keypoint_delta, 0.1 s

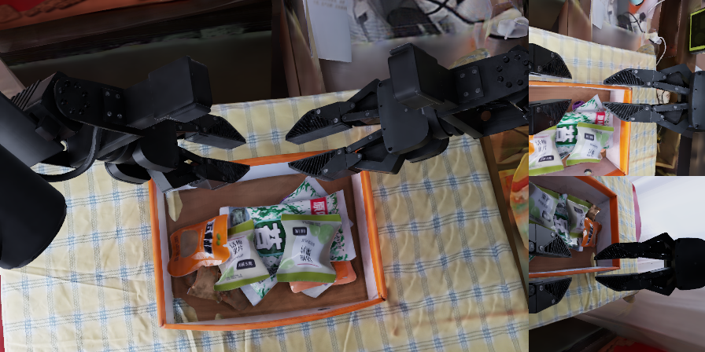R 40 795 253, -82 57 -9, -9 2 100, 27. L -34 796 242, 64 76 9, 16 -2 -99, 27. Camera 915, 0 96 27, 100 0 0

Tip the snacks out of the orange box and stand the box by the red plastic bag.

R496501505502500500500500491 L501501507498501498502502490
